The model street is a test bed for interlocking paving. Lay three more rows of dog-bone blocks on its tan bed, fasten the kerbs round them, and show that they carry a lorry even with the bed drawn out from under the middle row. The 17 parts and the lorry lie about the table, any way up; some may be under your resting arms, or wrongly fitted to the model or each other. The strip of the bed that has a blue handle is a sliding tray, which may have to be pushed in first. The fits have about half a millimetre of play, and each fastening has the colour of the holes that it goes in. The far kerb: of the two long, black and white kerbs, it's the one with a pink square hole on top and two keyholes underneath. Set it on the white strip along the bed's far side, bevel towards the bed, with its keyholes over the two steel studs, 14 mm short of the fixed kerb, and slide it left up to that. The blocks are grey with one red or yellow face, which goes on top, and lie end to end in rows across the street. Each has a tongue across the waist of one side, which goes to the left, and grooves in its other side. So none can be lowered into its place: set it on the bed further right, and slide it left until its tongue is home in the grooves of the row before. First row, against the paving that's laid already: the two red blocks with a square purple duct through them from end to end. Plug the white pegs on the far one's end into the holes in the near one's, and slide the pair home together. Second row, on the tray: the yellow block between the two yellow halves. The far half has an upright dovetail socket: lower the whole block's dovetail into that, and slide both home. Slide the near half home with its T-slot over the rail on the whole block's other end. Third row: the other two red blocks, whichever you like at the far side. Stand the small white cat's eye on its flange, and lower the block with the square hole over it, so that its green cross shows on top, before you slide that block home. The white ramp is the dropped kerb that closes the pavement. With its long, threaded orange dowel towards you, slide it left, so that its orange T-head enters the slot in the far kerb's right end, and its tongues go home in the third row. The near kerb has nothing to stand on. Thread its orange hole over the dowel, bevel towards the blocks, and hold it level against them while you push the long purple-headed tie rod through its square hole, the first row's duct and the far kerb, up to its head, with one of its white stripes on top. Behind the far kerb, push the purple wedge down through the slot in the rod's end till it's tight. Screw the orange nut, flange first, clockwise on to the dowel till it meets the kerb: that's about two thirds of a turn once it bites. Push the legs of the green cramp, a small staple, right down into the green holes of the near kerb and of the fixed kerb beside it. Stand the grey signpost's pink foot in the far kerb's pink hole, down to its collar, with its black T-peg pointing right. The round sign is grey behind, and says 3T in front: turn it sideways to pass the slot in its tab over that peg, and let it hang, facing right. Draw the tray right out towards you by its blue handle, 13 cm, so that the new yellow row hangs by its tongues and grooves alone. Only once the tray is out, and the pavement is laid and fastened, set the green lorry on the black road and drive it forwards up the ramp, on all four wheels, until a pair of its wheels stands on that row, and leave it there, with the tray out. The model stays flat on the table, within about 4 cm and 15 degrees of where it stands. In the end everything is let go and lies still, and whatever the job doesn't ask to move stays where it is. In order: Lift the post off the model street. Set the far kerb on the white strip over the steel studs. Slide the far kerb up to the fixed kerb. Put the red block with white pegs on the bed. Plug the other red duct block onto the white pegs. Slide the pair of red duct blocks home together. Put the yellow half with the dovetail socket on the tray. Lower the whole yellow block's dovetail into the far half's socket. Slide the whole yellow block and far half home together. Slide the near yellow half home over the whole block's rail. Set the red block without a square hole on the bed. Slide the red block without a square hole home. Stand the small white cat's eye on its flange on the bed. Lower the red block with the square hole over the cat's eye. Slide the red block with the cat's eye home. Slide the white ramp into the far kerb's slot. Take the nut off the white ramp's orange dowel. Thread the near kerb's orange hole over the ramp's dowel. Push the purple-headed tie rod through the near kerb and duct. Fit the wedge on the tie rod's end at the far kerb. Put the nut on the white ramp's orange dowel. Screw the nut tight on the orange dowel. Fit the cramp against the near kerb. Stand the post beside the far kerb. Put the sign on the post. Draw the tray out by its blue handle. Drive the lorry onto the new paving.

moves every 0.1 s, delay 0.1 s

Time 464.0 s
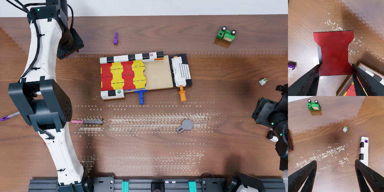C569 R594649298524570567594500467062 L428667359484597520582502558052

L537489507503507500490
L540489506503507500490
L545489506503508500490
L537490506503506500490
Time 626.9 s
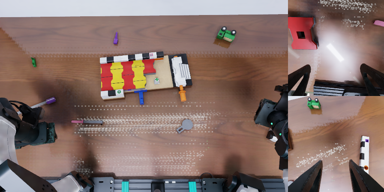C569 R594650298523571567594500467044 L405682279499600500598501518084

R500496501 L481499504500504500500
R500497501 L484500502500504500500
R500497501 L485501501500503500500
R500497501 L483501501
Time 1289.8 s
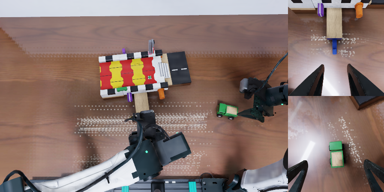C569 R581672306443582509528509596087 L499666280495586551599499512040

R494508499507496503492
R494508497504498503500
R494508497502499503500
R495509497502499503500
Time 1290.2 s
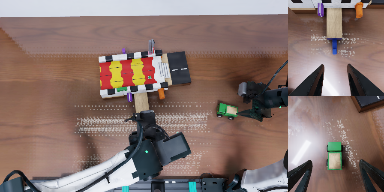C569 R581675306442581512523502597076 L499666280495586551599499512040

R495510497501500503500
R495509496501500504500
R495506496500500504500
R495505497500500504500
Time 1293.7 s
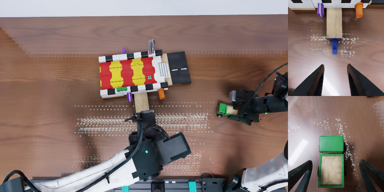C569 R580691307443581514522499598076 L499666280495586551599499512040

R490506495498501504500
R490505494498501504500
R491505495498501504500
R491504495498501504500
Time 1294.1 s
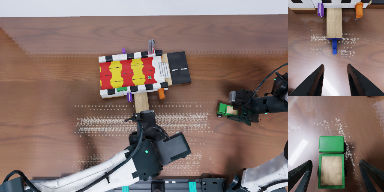C569 R580691307443581514522499597076 L499666280495586551599499512040

R491504495498501504500
R491504495498501504500
R491504496498501504500
R491504496498501504500
R492503497498500503500
R493503497498500503500
R494503497499500503500
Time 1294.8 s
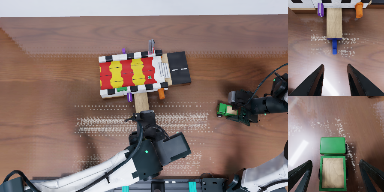C569 R579691306442580514523500597076 L499666280495586551599499512040

R494504497
R494504497
R494504497498500502500
R495503497
R495503497
R495504498
R495504498
R495503498
R495503497
R495504498
R495504498
R495503497
R495503497
R496503498
R496504498
R496504498
R496503498
R496504497
R496504498
R496504498
R496503498
R494505496498501503500
R492507495498501504500
R492507494497501504500
R492505495497501504500
R493504496498501503500
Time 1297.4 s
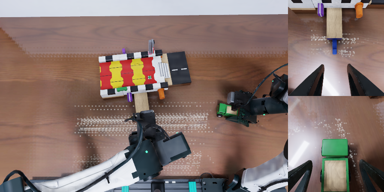C569 R578692306441579513523501597076 L499666280495586551599499512040

R494504497498500503500
R496503497499500502500
R499501500
R500500500500500501500
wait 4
R500501501500500501495
R499501501500500501495
R499500501500500500492
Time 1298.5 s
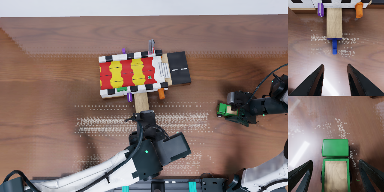C569 R578692306440579513523502597073 L499666280495586551599499512040

R500499501501500500492
R500499501501500500492
R500500501501500500492
R500499501501500500492
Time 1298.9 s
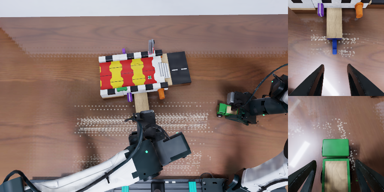C569 R578692306440579513523502597062 L499666280495586551599499512040

R500499501501500500492
R500499501501500500492
R500499501501500500492
R500499501501500500492
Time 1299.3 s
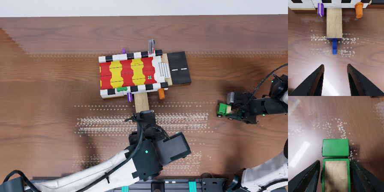C569 R578692306440579513523502597050 L499666280495586551599499512040

R500499501501500500492
R500500501501500500492
R500500501500500500492
R500499501500500500492
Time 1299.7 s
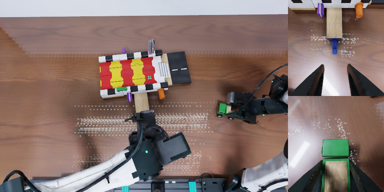C569 R578692306440579513523502597038 L499666280495586551599499512040

R500500501500500500492
R500500501500500500492
R500500501500500500495
R500500501500500500506
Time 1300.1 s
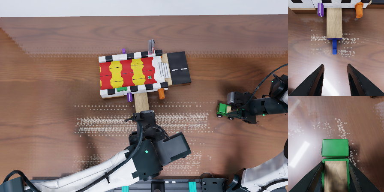C569 R578692306440579513523502597036 L499666280495586551599499512040

hold
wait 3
R500485501
R500470501
R501457503
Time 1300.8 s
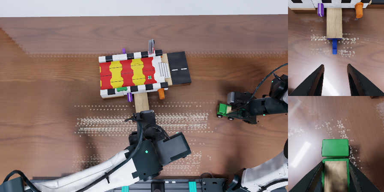C569 R577691305439579511523505597036 L499666280495586551599499512040

R503450506505500498500
R501447513506499497500
R498448519506498497500
R493459529505496498500
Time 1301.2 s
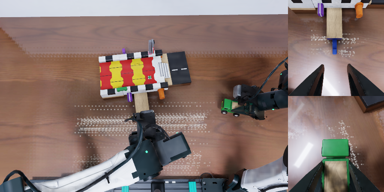C569 R578677306439578510522505597036 L499666280495586551599499512040

R489468535504495498500
R487478537502495499500
R482488535499495500500
R479490534498495501500
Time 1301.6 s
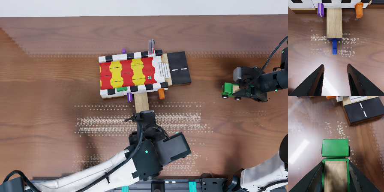C569 R575667318441580510515499599036 L499666280495586551599499512040

R477490532498495501500
R475492532499496500500
R472495532499496500500
R471496528498496501500
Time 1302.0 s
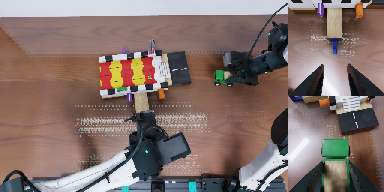C569 R568664330440580505508499600036 L499666280495586551599499512040

R470500526498496501500
R468503526498496501500
R470504523498496501500
R468507521498496501500
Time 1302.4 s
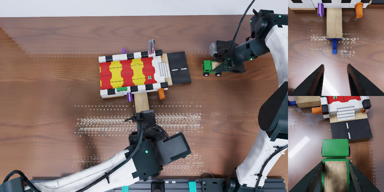C569 R558665340441580501501499600036 L499666280495586551599499512040

R467510520498496501500
R470509517498497501500
R467511514498497501500
R465511514498496501500
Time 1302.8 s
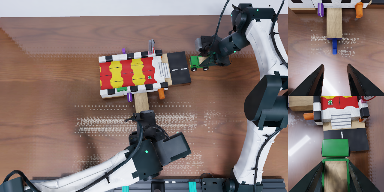C569 R548668347441581497494500600036 L499666280495586551599499512040

R468510512499497501500
R471513509499497501500
R476513506
R479512507499499501500
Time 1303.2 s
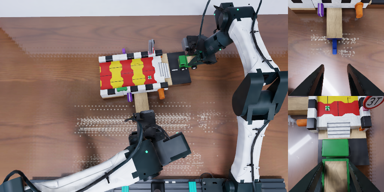C569 R539673350441581493489501599036 L499666280495586551599499512040

R482510505
R486507504
R491507503
R494507503500500501500
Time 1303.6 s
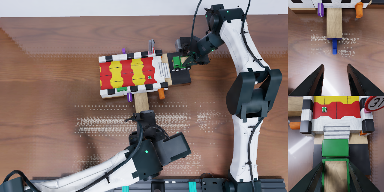C569 R534676351441581491488502599036 L499666280495586551599499512040

R495508502
R494511500
R494513499
R494514497
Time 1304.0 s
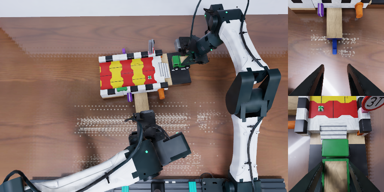C569 R534677353441581494488499599036 L499666280495586551599499512040

R495514494497500501500
R495512494496500501500
R496508494496500501500
R495505495497500501500
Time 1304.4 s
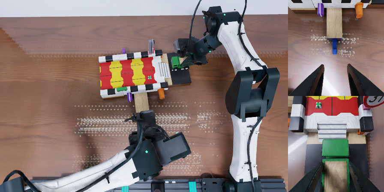C569 R534680353441581494488499599036 L499666280495586551599499512040

R495504495
R495504495497500501500
R495505495497500501500
R495504495497500501500
R495504495497500501500
R495504495497500501500
R496505495497500501500
R495505495497500501500
R496504495497500501500
R497505495497500500500
R497505495
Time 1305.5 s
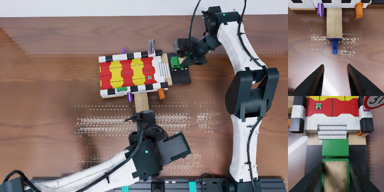C569 R533680353441580493488499599036 L499666280495586551599499512040

R498505496
R498505496
R498505496
R498505497
R498505496
R498505496
R498505496
R498505496
R498505496
R498505496
R498507494496500501500
R497509492495501501500
R497509492495501501500
R497508492495501500500
R497504496
R497503496
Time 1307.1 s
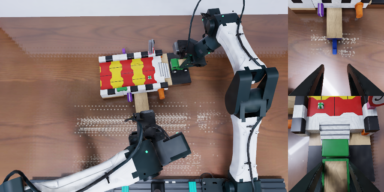C569 R533681352441580491488502599036 L499666280495586551599499512040

R497503496
R500501499499500500500
R502499501501500500500
R502499502
R502499501
hold
hold
R502499501
R502499501
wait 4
R501503502
R501505502
R501506502
R501509501
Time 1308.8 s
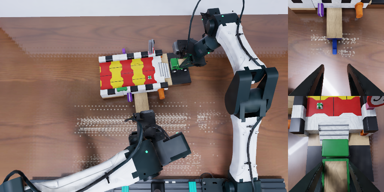C569 R533681352441580492488501599036 L499666280495586551599499512040

R501512500
R501513499
R501515497
R501514497
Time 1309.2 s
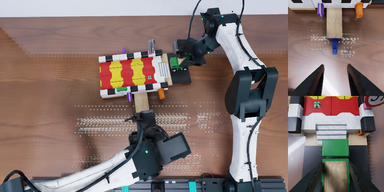C569 R533682354440580494488499599036 L499666280495586551599499512040

R501512496
R501511496
R501510497
R501509497
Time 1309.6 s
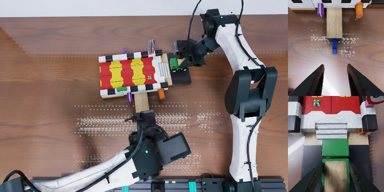C569 R533683353440580493488499599036 L499666280495586551599499512040

R501509497
R501509497
R501509497
R501509497
R501509497
R501509497
R501509497
R501508497
R501505498
R500502499
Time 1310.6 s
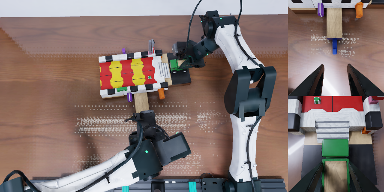C569 R533685353441580492488501599036 L499666280495586551599499512040

hold
hold
R500500500500500500490
hold
R499500500500500500535
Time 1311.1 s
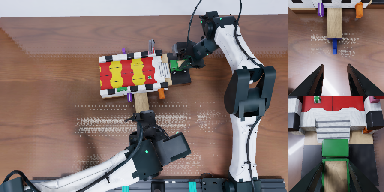C569 R533685353441580492488502599036 L499666280495586551599499512040

R500500500500500500535
R499500500500500500521
hold
hold
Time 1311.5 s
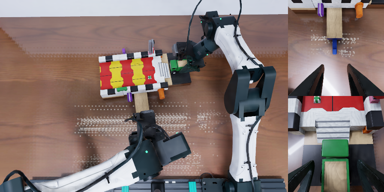C569 R533685353441580492488501599070 L499666280495586551599499512040

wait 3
R508499501500501502500
R516499502500501504500
R523498503501502506500
R526498504501502506500
R517499501501501505500
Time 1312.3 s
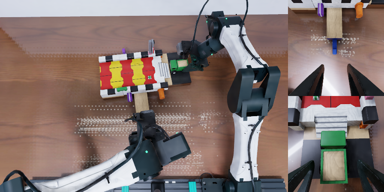C569 R537685354437578494490500600070 L499666280495586551599499512040

R512498500501500505500
R511499499501500504500
R510498500501500504500
R510498500501500503500
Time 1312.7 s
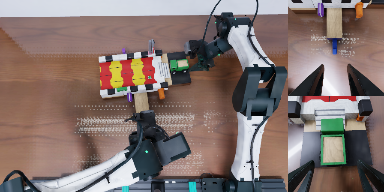C569 R542685354434575496491498600070 L499666280495586551599499512040

R510498500501500503500
R509499499500500503500
R509500499500501503500
R510501499
